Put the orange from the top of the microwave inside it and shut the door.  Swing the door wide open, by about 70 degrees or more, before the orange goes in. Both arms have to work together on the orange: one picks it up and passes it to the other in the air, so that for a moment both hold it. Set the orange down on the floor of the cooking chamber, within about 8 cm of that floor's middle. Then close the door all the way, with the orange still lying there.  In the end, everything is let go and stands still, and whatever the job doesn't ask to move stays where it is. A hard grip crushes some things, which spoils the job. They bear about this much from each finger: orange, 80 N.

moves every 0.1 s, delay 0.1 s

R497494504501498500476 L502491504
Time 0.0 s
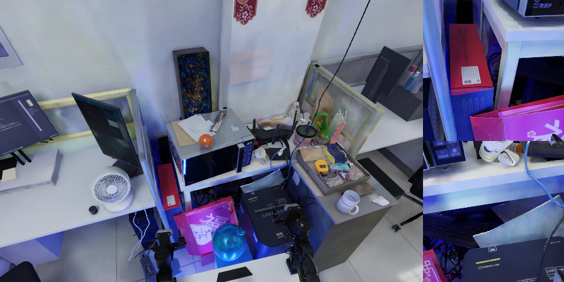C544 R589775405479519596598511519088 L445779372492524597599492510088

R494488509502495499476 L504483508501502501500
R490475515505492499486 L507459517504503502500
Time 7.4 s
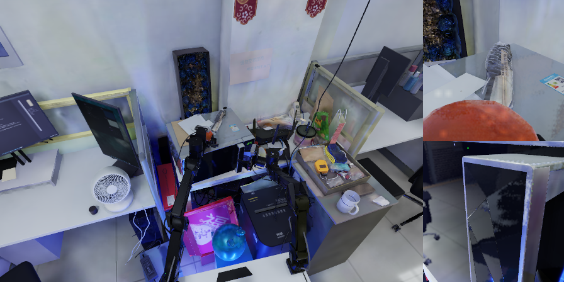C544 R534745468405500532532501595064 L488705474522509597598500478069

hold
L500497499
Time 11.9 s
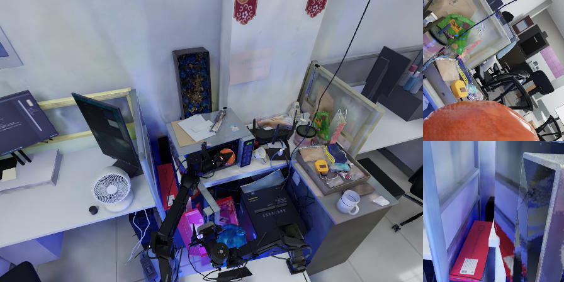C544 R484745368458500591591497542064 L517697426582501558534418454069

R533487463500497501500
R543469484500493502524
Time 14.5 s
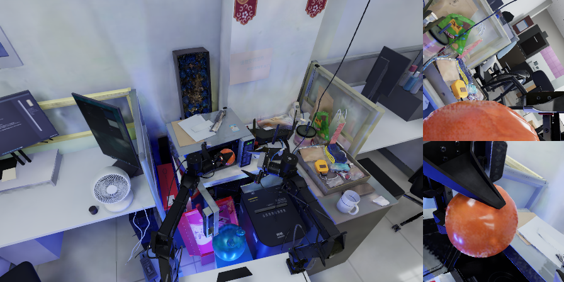C544 R531697418406501534530456584087 L517697426582501558534418455069

R460503515
R465500516
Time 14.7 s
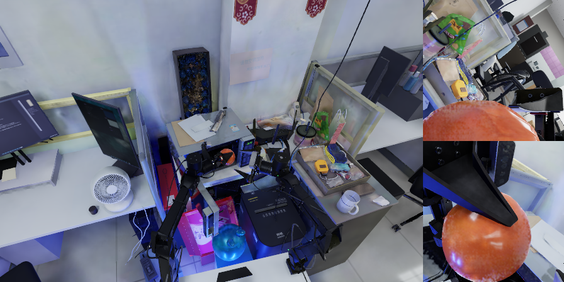C544 R523698420406502534530456585087 L517697426582501558534418455069

R473498513
R478498510
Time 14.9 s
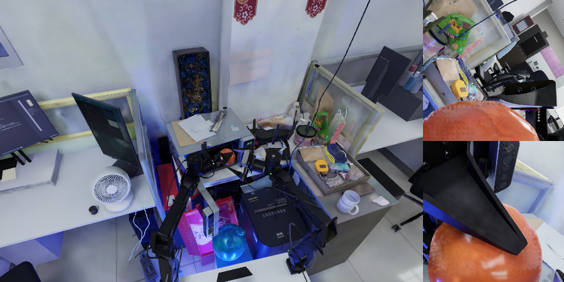C544 R516699422406502534530456585087 L517697426582501558534418455069

R483498508
R484498508
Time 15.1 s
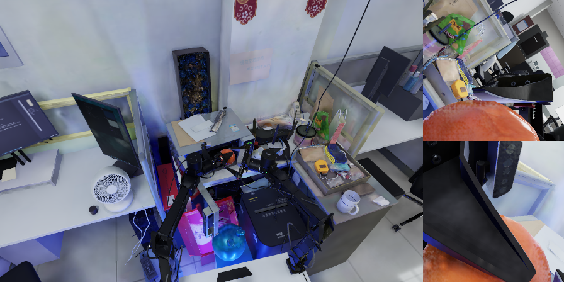C544 R512699424406502535530456584087 L517697426582501558534418455069

R491498505501501501460
R497498502501501501460
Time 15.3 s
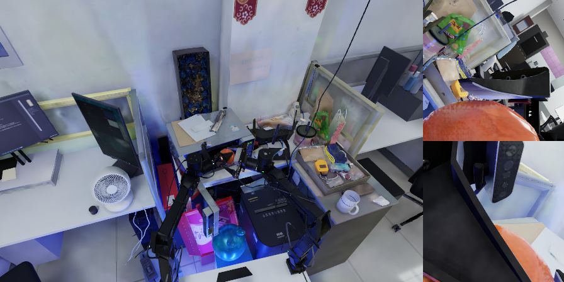C544 R509699425406502535530456584081 L517697426582501558534418455069

R500497500501501500460
R500497500501501500460
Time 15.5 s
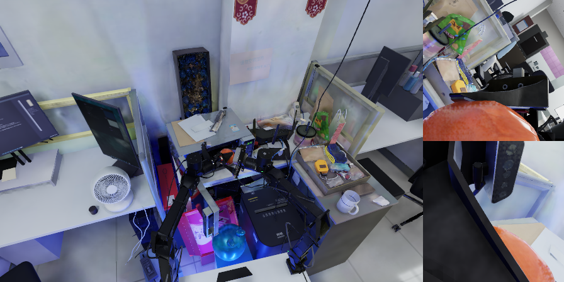C544 R509699425406502535531456584068 L517697426582501558534418454069

R500498500501501500460
R500498500501501501460
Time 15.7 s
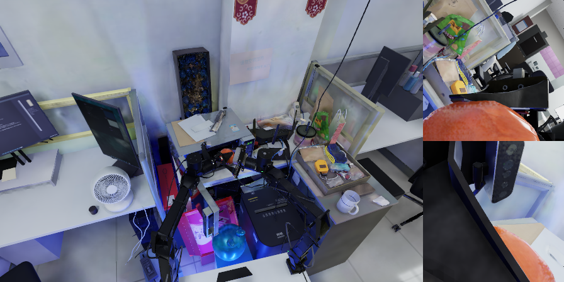C544 R509699425406502535531455584068 L517696426582501558534418454069

R500498500500501501460
hold
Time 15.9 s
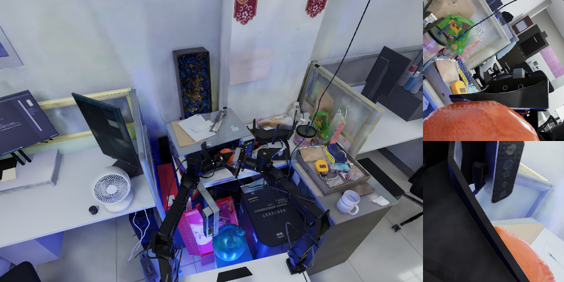C544 R509699426406502535531455584068 L517696426582501558534418454069

hold
hold
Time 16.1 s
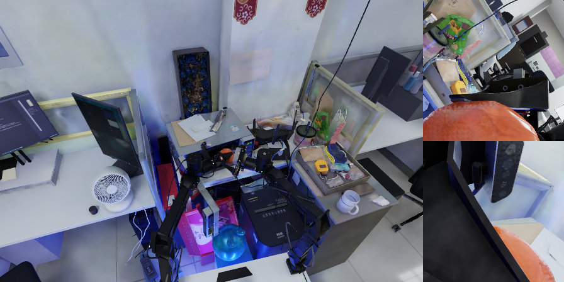C544 R509699426407502536531455584068 L517696427582501558534418454069

hold
L501501499499500500520
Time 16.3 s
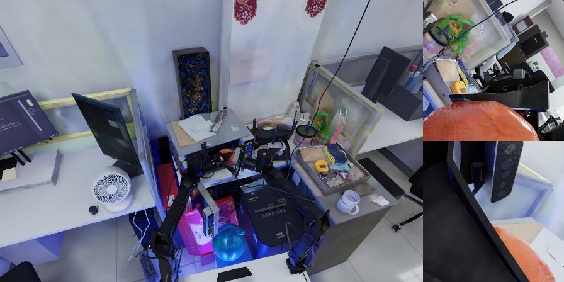C544 R509699426407502536531455584068 L517696427582501558534418454069

L501501499499500500520
L500501499499500500518
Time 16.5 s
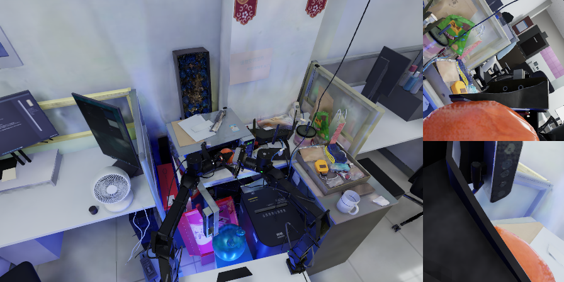C544 R509699426407502536532456584068 L517696426582501558534418454078

R500498499 L498501501
R500498499 L498501501
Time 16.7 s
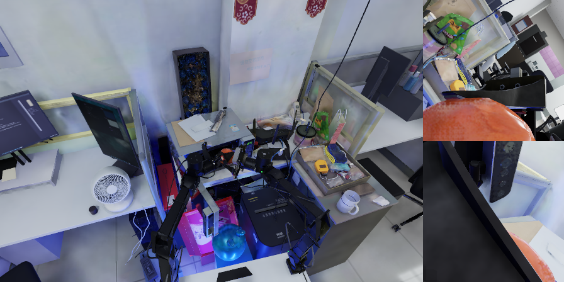C544 R509699426407502537532456584068 L517696426582501558533418454087

hold
hold
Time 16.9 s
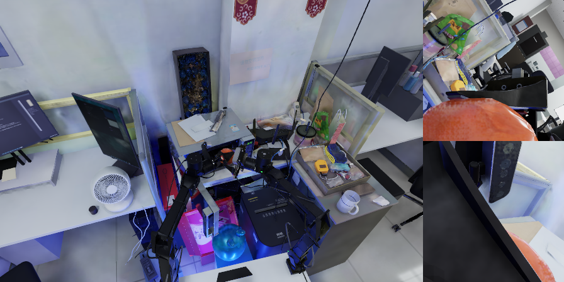C544 R509699426407501537532456584068 L517697426582501558533418454087

L491500494
L483500489
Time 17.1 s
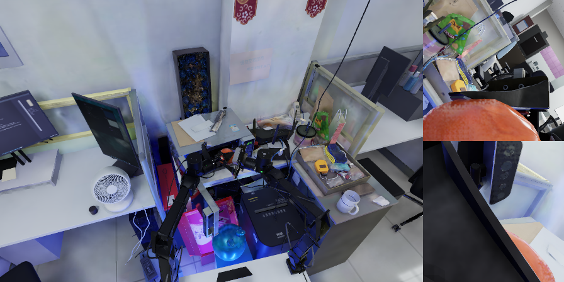C544 R509699426407501536532456584068 L517697426582502558534417455087

L469499477
L459499471
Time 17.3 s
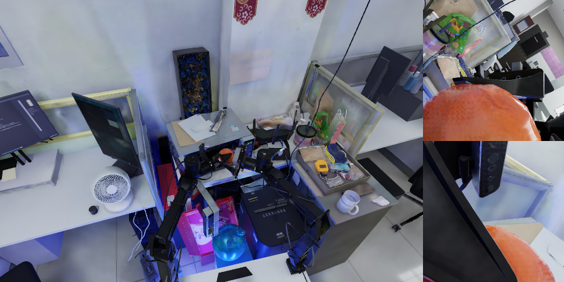C544 R509699426407501536532456584068 L513697423581502558534417455087

R501507501499501500490 L456500470506501505500
R503515502497503500490 L458502472510501511500
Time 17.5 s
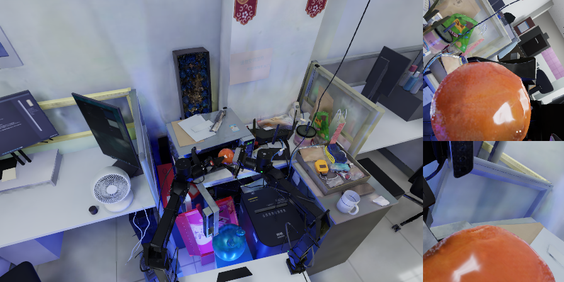C544 R509699426407501536532456584068 L504696417581502559535418455087

R505532504493508501490 L464508477514501518500
R508543507491512502490 L468511482517502522500
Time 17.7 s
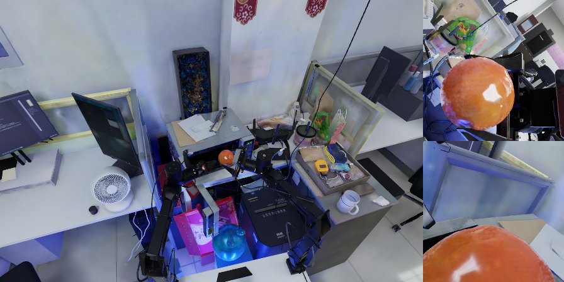C544 R509703426407502538533458584068 L495696412580503560541424449087

R509553508489515504490 L470513484519503524500
R511557509488517505490 L470513484519503525500
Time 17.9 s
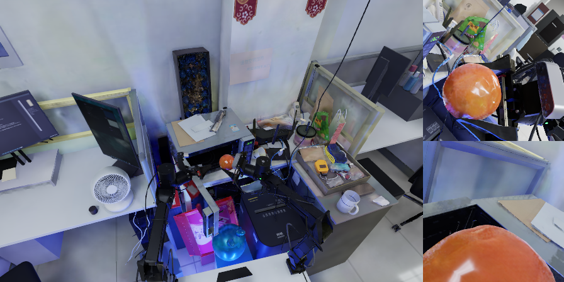C544 R511713427411505545540464584068 L489697409580508560550436442087

R511559509488518506490 L470510483519504525500
R512557510489518507490 L470509483519505525500
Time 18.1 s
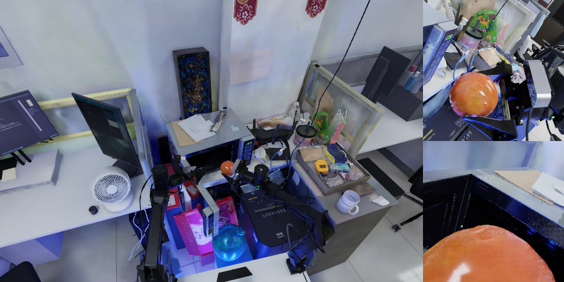C544 R513725428416507553549472582068 L483698406579513560558452435087

R510556513490518508490 L470514483519506525500
R508556517490519508490 L471517483518506524500
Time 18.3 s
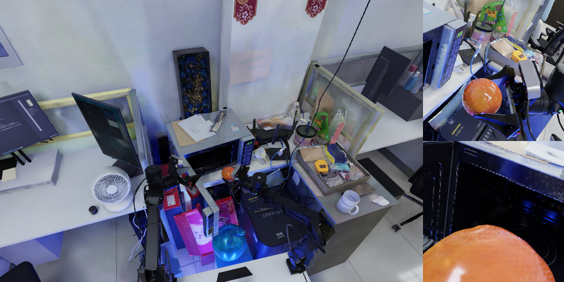C544 R515737429422509562559480578068 L476699403577518561563469429087

R502553525490518508490 L481534488514506520460
R497548532491517508490 L491550493511506515460
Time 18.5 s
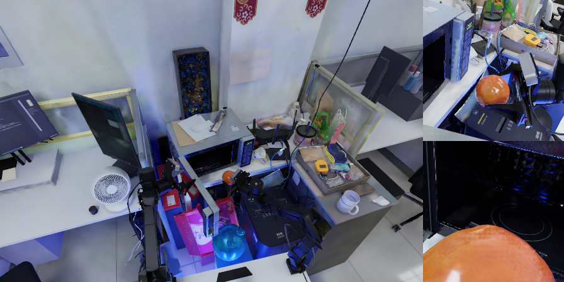C544 R516748433429511569568487572068 L471703400576523561565486425081

R491534539495514507490 L501560499506505508460
R486523543497511506490 L506559504504503503460
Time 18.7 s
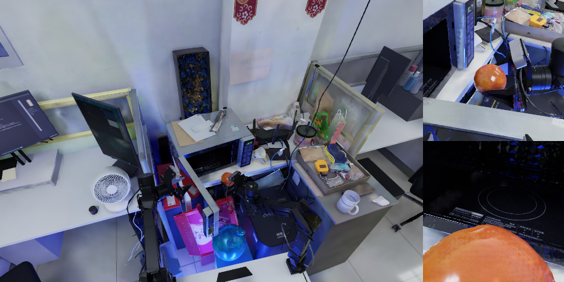C544 R514759439436514575575494565068 L469714399575527560564494423049

R480508546499508505490 L508550506504502501464
R479503547500506503490 L507542507503501501479
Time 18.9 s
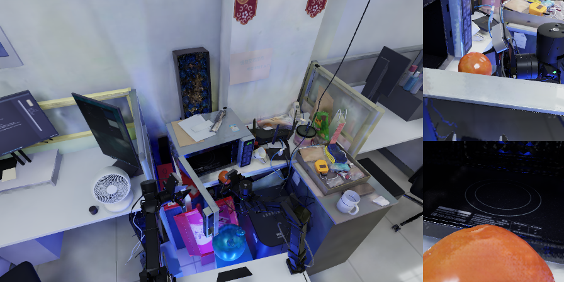C544 R510763447440513579579498561068 L471725399576527559562496422020

R478502548500504501490 L505530506502500501495
R478505547499503500490 L504522504
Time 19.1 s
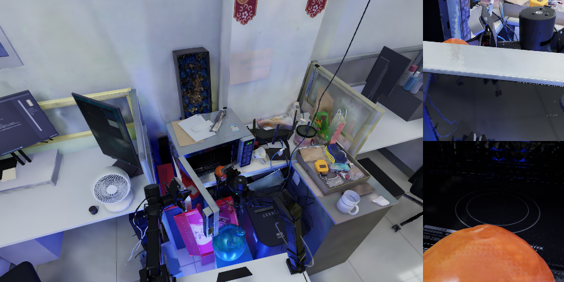C544 R506762456442511581581499559068 L472733400576527559562498421004

R477506546498503499490 L502510503
R477505545498503498490 L501504502
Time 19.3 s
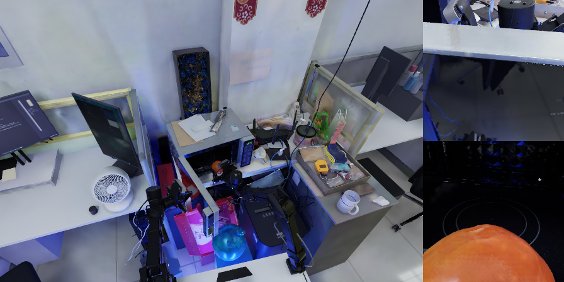C544 R501763465443511582582500557068 L472736400576527560562499422003

R479505540498502498490
R482506536498502498490 L501502500
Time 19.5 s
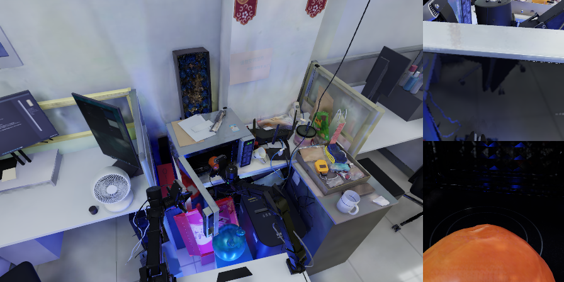C544 R496763474444511582583500556068 L472736401576527560562499422003

R483507532497501498490 L501502500
R483507531497501497490 L501503500
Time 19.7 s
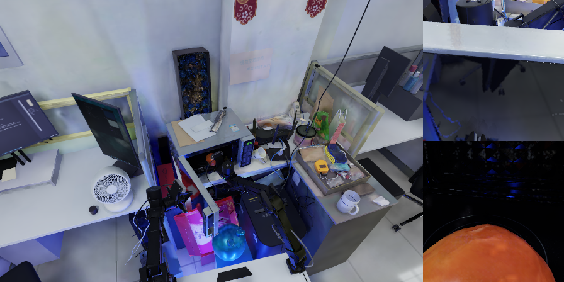C544 R492764481445512583583500555068 L472736401576527560562499422003

R483507529497501497490 L501502500
R483508528497500497490
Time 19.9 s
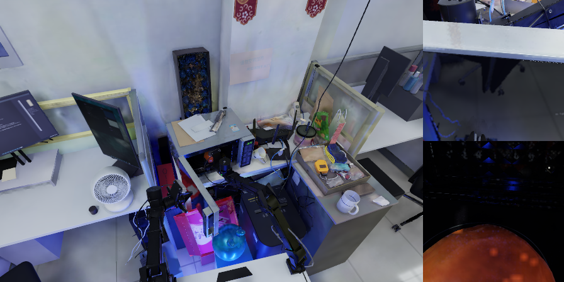C544 R489764487446513583584500555068 L472737401576527560562499422003

R486510523496500497490
R490511517496500497490
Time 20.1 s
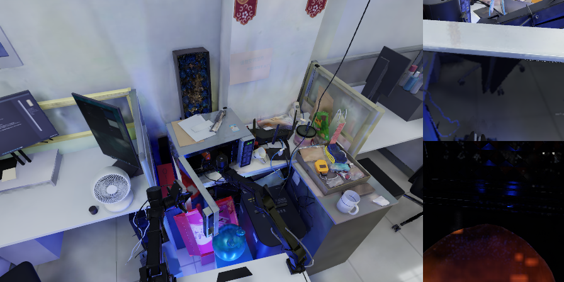C544 R485765492446514583584500555068 L473737401576527560562499422003

R495512510497500498490
R498513504
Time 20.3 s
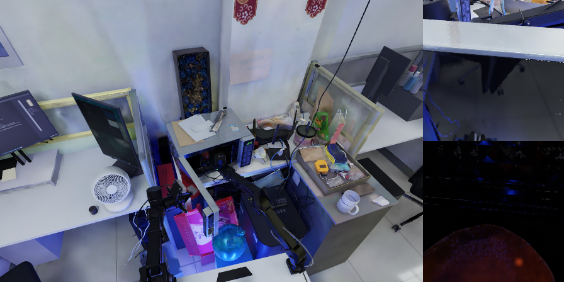C544 R484767495446516583584500555068 L473737401576527560562499422003

R499512501
R500509500
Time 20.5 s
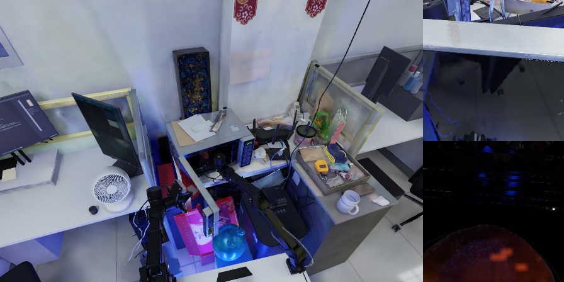C544 R483770496446518582584500555068 L473737401576527560562499422003

R500504500
R500502500
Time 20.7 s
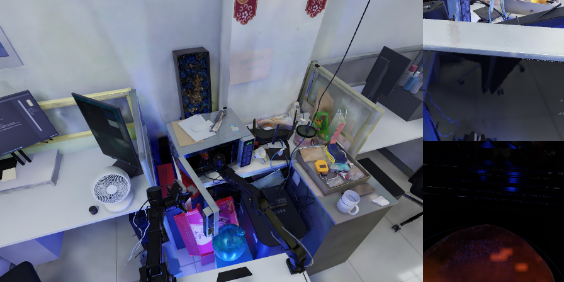C544 R483771496446517582584500555068 L473737401576527559562499422003

R500503500
R500503500
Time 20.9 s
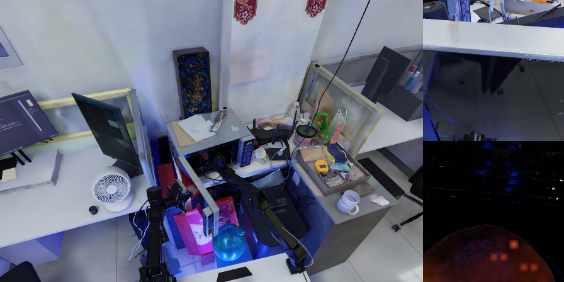C544 R483771496446517582584500555068 L473737401576527559562499422003

R500502500
R500502500
R500502500
R500502500
hold
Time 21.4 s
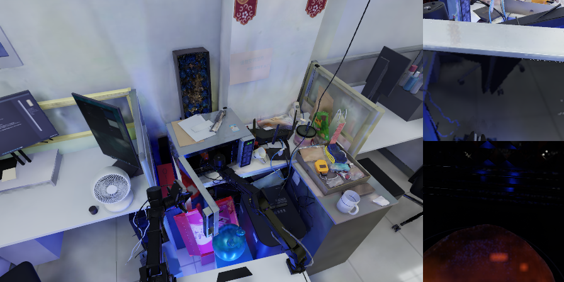C544 R483771496446517582584500555068 L473737401576527559562499422003

hold
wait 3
R500501500500500499521
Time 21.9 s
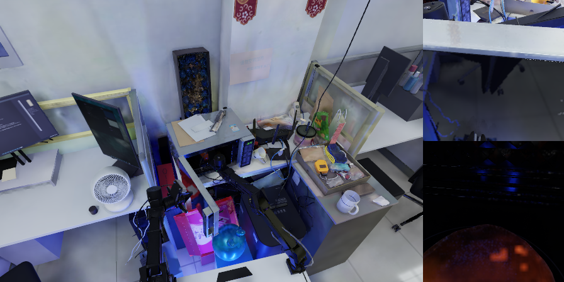C544 R483771496446517582584500555068 L473737401576527559562499422003

R501502500500500499521
R501502500500500499518
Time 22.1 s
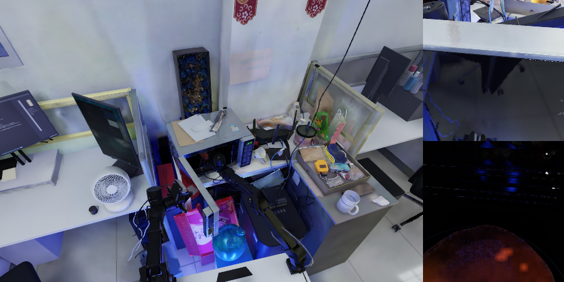C544 R483771496446517582584500555077 L473737401576527559562499422003

R500503499
R500501499
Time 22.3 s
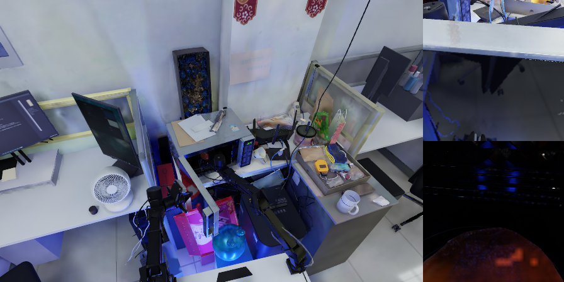C544 R483771496446517582584499555087 L473737401576527559562499422003

hold
hold
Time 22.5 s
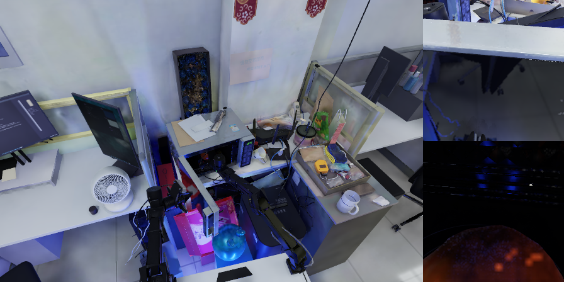C544 R483772496446518582584499555088 L473737401576527559562499422003

R502493498
R503487496501500501500
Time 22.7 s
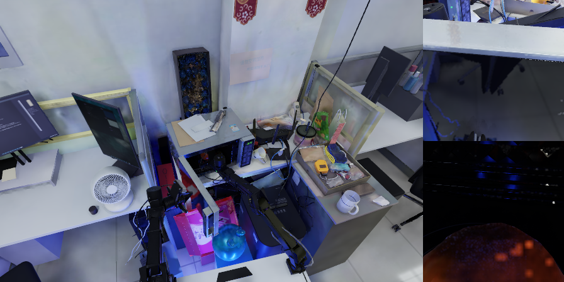C544 R483772496446518582584499555088 L473737401576527559562499422003

R506483491
R508482487503500502500
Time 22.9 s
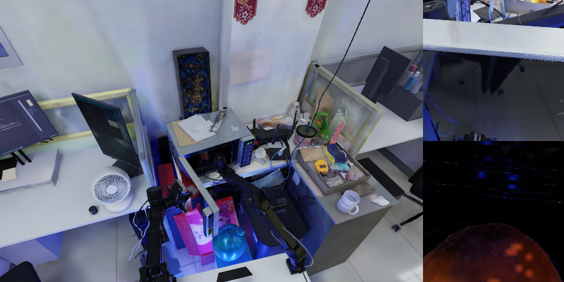C544 R484771495446519582584499555088 L473737401576527559562499422003

R513486478503500503500
R517490471504501503500
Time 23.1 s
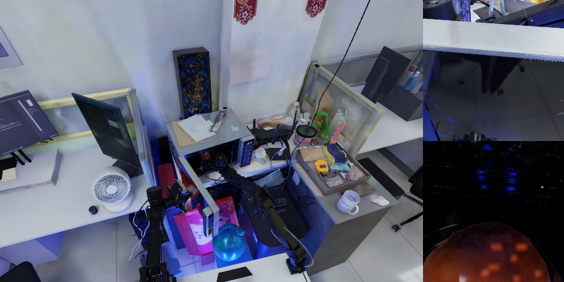C544 R486769492446518582583499555088 L473737401576527559562499422003

R519491467504501503500
R519490467504500503500
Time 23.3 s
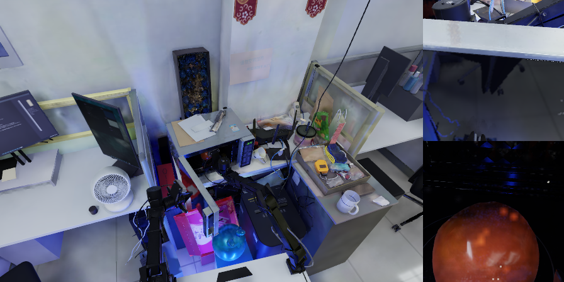C544 R490768486446517583584499555088 L473737401576527559562499422003

R524490462503500503500
R529492456503500502500
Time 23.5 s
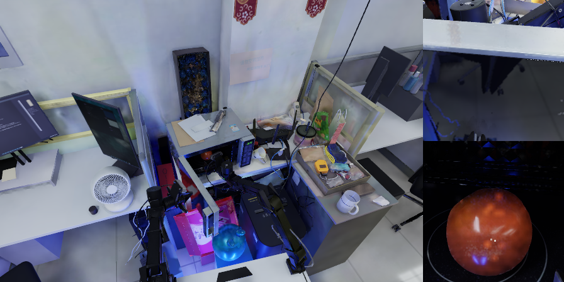C544 R495767479446515583584499555088 L473737401576527559562499422003

R534492450503500502500
R537493446503500502500
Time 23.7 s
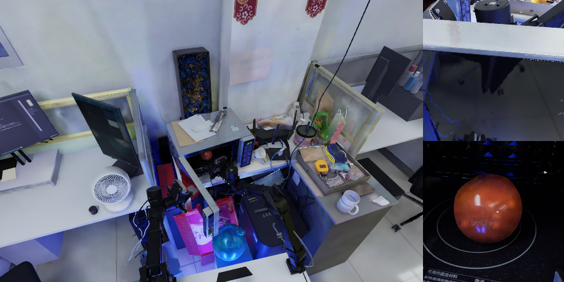C544 R501767470446515583584499555088 L473737401576527559562499422003

R545494451502500502500
R550494457502499502500
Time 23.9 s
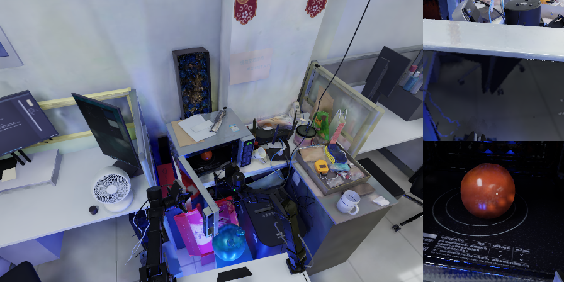C544 R509766459446514583583499555088 L473737401576527559562499422003

R557495469503498502500
R562496478503498502500
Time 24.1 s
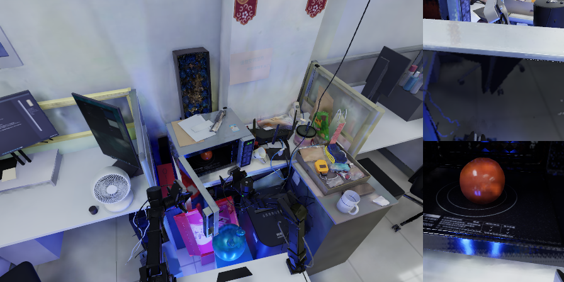C544 R519764451445512583583500555088 L473737401576527559562499422003

R565497482503497502500
R564497482503496502500
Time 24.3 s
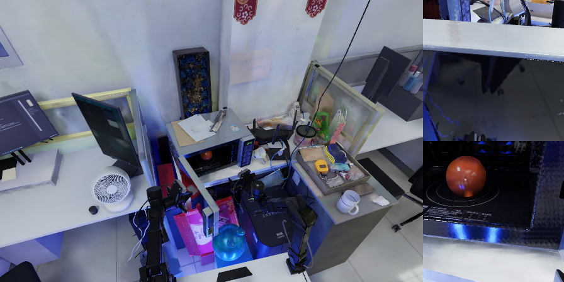C544 R533764448445510583583500555088 L473737401576527559562499422003

R561498483503496502500
R558499484502495502500
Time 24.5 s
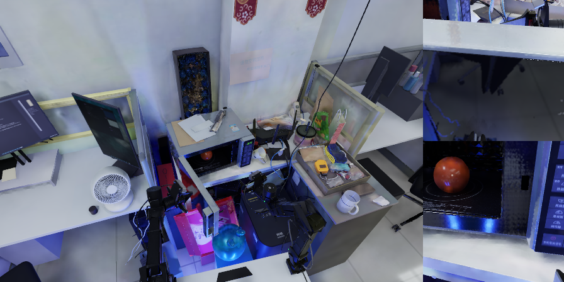C544 R546763445444508583583500556088 L473737401576527559562499422003

R549499486502495501500
R541500487501496501500
